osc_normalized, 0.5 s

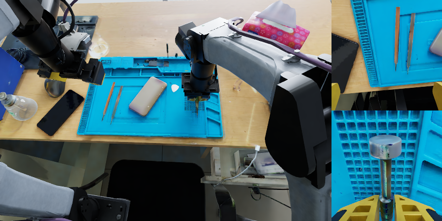R 364 -9 29, -4 1 -100, 10 -100 -1, 10. L 325 314 150, 7 0 -100, -2 -100 0, 93. Camera 79 17 552, 40 12 -91, 13 -99 -7

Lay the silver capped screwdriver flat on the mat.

[0.005, 0.000, -0.008, 0.009, -0.001, -0.002, 0.46, -0.001, 0.003, 0.007, -0.003, -0.004, 0.000, -1.00]
